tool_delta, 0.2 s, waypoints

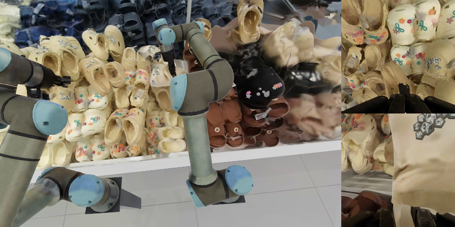R 21 834 742, 26 90 -35, 1 36 93, 28. L -425 547 449, -4 87 48, -100 -1 -5, 0. Camera 1891, -1 87 50, 100 1 0

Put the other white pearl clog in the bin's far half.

R501501504500500500473 L500500500500500500501
